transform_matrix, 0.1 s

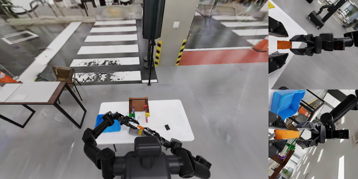R 332 -35 249, 54 83 13, 64 -51 57, 22. L 360 37 282, -30 -85 -43, -64 51 -57, 36. Camera -84 47 1376, 65 1 -76, -2 -100 -3
right matrix: -0.538 0.644 0.544 0.332 0.223 -0.513 0.829 -0.035 0.813 0.567 0.132 0.249; gripper: 0.022
left matrix: -0.705 -0.643 -0.300 0.360 -0.106 0.513 -0.852 0.037 0.702 -0.569 -0.429 0.282; gripper: 0.036

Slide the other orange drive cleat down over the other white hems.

right matrix: -0.537 0.644 0.545 0.332 0.223 -0.515 0.828 -0.035 0.814 0.566 0.133 0.249; gripper: 0.000
left matrix: -0.705 -0.643 -0.300 0.358 -0.105 0.512 -0.853 0.031 0.702 -0.570 -0.428 0.280; gripper: 0.037
